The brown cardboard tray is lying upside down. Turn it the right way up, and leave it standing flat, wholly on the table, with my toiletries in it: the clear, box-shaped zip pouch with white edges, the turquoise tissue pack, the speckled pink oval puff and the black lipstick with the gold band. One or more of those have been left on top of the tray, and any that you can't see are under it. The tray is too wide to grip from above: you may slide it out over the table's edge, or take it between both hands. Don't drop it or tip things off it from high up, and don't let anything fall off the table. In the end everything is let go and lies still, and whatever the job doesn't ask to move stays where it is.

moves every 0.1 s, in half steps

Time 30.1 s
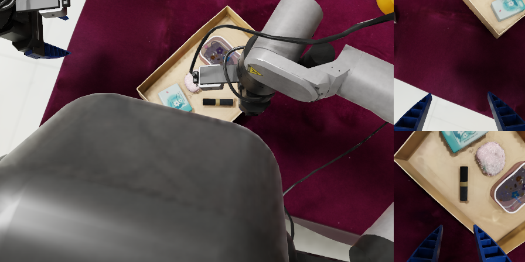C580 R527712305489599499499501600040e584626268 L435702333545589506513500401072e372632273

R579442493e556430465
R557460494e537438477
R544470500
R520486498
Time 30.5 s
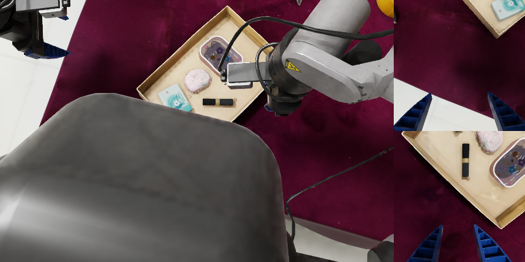C580 R540703304489599500500500600040e593616262 L435702333545589506513500401072e372632273

R509494502
hold
hold
hold
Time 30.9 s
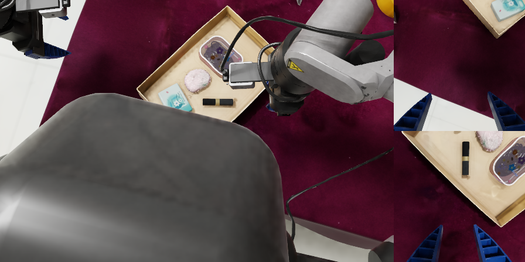C580 R540703304489599500500500600040e593615262 L435702333545589506513500401072e372632273

hold
hold
hold
hold
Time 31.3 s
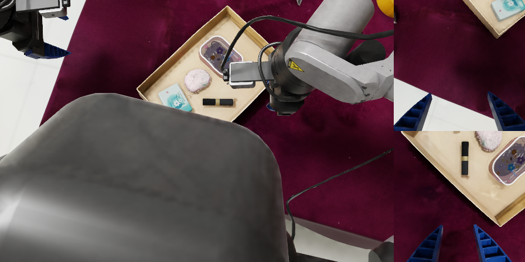C580 R540703304489599500500500600040e593615262 L435702333545589506513500401072e372632273

hold
hold
hold
hold
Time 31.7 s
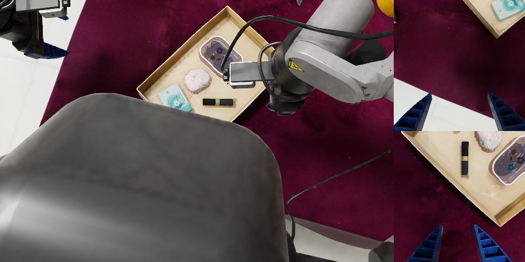C580 R540703304489599500500500600040e593615262 L435702333545589506513500401072e372632273

done
